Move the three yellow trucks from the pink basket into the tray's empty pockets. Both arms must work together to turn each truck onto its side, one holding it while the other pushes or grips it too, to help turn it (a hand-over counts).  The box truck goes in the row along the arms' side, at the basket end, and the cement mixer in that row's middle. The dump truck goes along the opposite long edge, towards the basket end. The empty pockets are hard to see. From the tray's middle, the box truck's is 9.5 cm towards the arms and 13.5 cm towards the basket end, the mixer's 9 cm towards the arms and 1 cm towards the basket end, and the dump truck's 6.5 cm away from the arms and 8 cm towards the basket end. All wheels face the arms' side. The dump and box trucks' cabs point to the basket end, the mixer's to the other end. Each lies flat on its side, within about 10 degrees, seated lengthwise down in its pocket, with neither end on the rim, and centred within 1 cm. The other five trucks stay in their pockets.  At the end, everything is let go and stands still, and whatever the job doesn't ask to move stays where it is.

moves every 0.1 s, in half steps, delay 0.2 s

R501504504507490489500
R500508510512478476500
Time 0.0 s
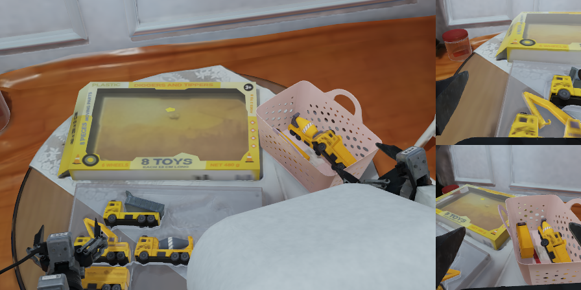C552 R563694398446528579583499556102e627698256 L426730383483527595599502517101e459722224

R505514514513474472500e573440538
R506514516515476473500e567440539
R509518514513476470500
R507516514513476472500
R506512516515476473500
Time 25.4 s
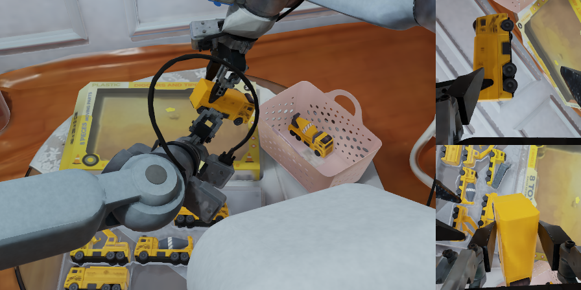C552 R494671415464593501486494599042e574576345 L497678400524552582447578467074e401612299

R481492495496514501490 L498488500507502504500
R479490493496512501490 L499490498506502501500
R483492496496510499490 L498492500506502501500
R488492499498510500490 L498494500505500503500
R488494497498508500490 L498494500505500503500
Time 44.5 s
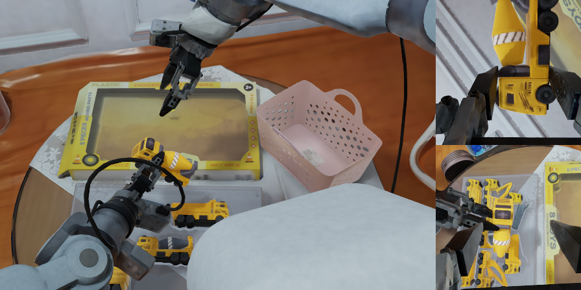C552 R476670409450586487493511599076e573585354 L471703395525542587446581476047e385644276

R515476508502500499515 L502530459467488490490
R515476508500500500510 L501526463469488491490
R517476508500502500515 L501526463467490490490
R517476508500502500510 L501528463467490490490
R511486507500502500507 L500526467469488491490e503514505
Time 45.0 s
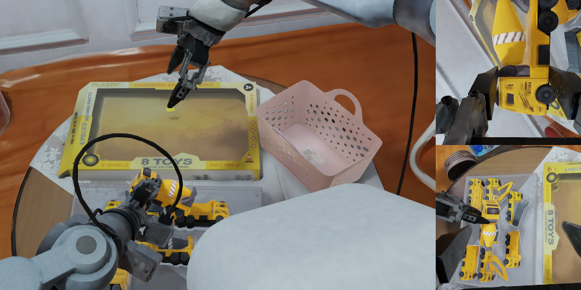C552 R479664410451586487493510599096e574583352 L471713384521566572459573445047e385644275

R505496505 L497530468469488491490e502518509
R503502503 L498532467467488490490
R503502503 L494532466467488490490
R503502503e491492494 L496532466467488490490
R501502502e491492494 L493532468467486492490
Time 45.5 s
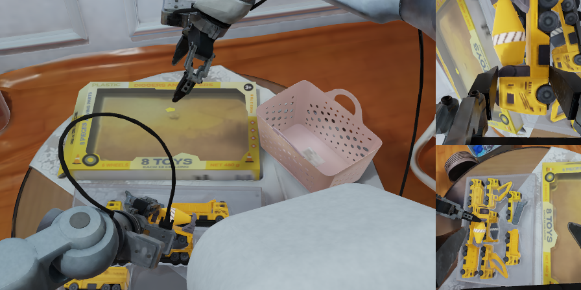C552 R480663410450586487493510599100e574582351 L470722375521582554471557423047e386645277

L495534468467488492490
L495534468467488490490
L492536471465486490490
L493536476467488490490
L494520490481492493490
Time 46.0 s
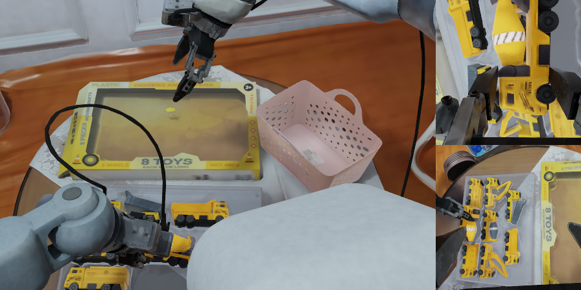C552 R480663411450586488494510599100e574582351 L469732364524594526486530405047e388646282

L496520493483494496490
L500524492479494493490
L499526496479492493490
L496516499488494497490
L500512500490496498490
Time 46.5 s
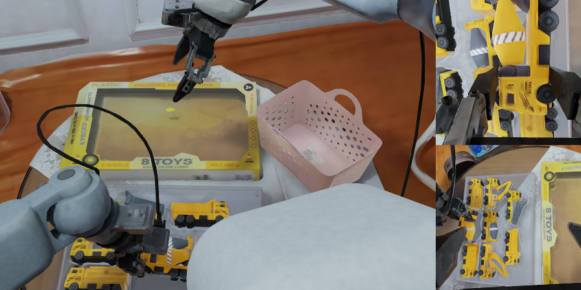C552 R480663411450586488494510599100e573581351 L469737362527595512494514401047e389648286

L500514498489498495490
L500516500489496495490
L498516500488496497490
L500516500488496497490
L500516500488496497490
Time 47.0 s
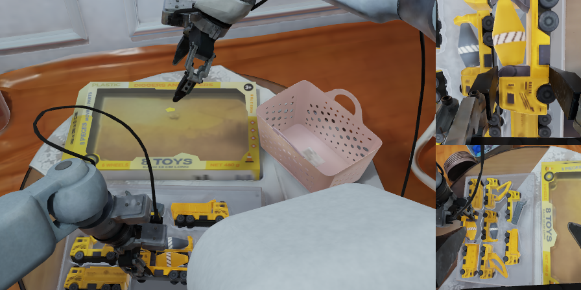C552 R480663411450586488494510599100e573581351 L469740361529596504498505400047e391650289

L499510498492498498490
L500504500
hold
hold
hold
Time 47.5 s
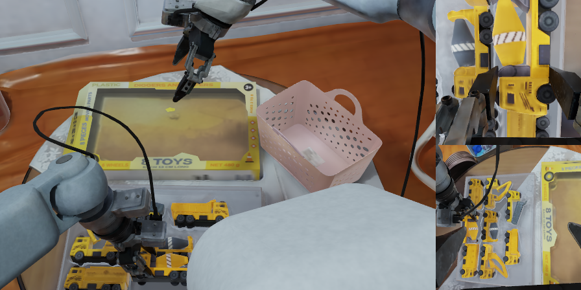C552 R480663411450586488494510599100e573581351 L469742362530595500500500400047e392651292

hold
hold
hold
hold
hold
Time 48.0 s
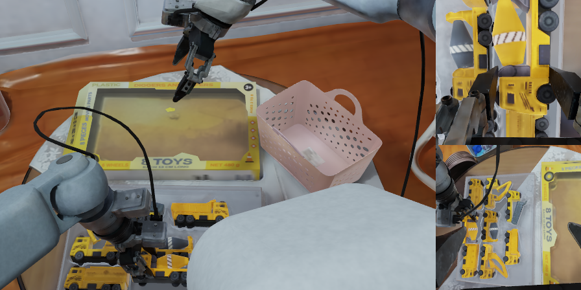C552 R480663411450586488494510599100e573581351 L469742362531595499499500400047e392651292

L497512497
L496524493
L495530495
L495532495
L498530500
L500528498
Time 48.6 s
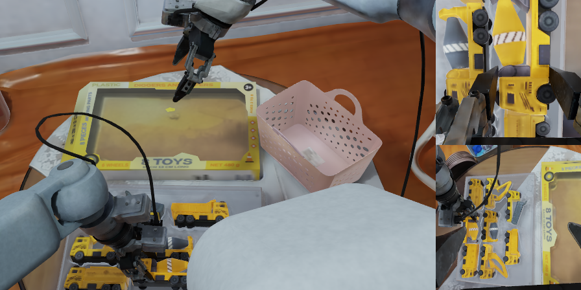C552 R480663411450586488494510599100e573581351 L468747361531595500499500400047e393653291

L500526500
L498524500
L500520498
L500516498
L500510498500500498514
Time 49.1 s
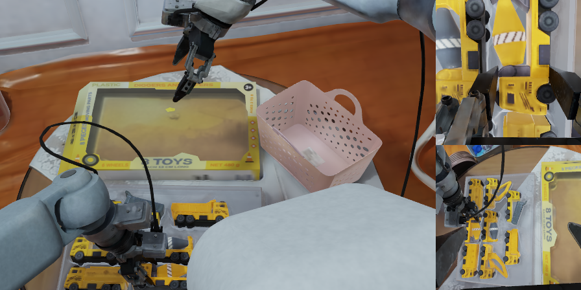C552 R480663411450586488494510599100e573581351 L468752361531595499499500400047e393655292

L500504500500500498509
L498502500500500500507e501488504
Le501486506
L498480501
L500458500
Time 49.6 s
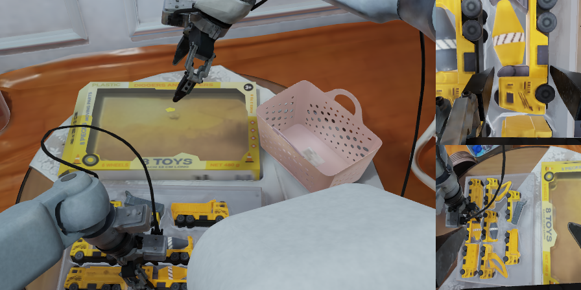C552 R480663411450586488494510599100e573581351 L468753361531595499499500400055e393653292

L498418501500500500519
L493394502500500500519
L490380506502500500540
L486382505502500500531
L491428504502500499520
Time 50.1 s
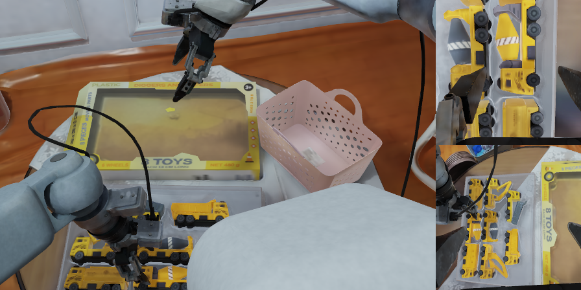C552 R480663411450586488494510599100e573581351 L467731360531595498499498400088e391647290

L497474503502500499505
L501500496
L503502497
L501502496
hold
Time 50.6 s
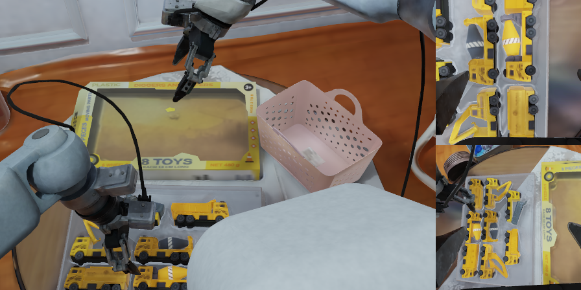C552 R480663411450586488494510599100e573581351 L466725361532595499499499400100e390642289

hold
hold
hold
hold
hold
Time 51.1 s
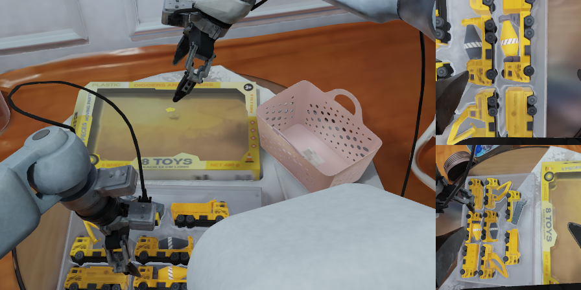C552 R480663411450586488494510599100e573581351 L466725361532595499499499400100e390642289

hold
hold
hold
hold
hold
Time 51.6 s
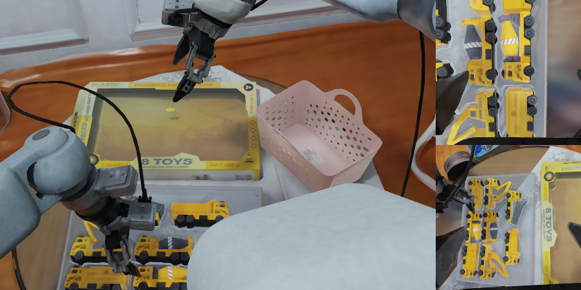C552 R480663411450586488494510599100e573581351 L466725361532595499499499400100e390642289

hold
hold
hold
hold
hold
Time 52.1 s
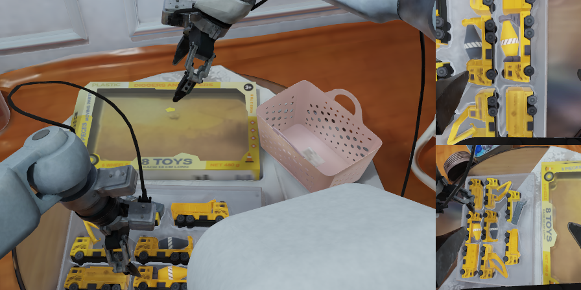C552 R480663411450586488494510599100e573581351 L466725361532595499499499400100e390642289

done
